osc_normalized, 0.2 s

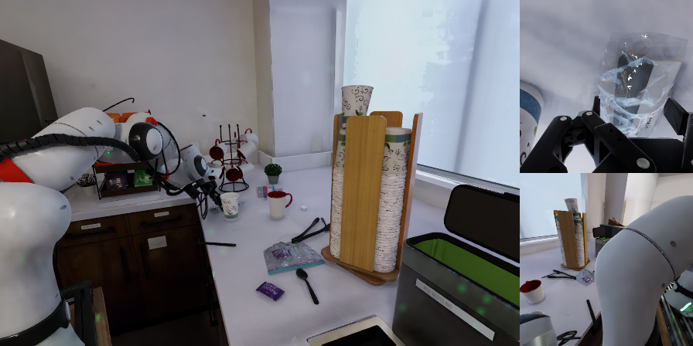R 648 514 10, 38 -4 -93, 10 100 0, 72. Camera 143 -574 512, 54 79 -27, 82 -58 -4

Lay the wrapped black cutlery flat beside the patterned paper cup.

[0.000, 0.000, 0.000, 0.000, 0.000, 0.000, -1.00]
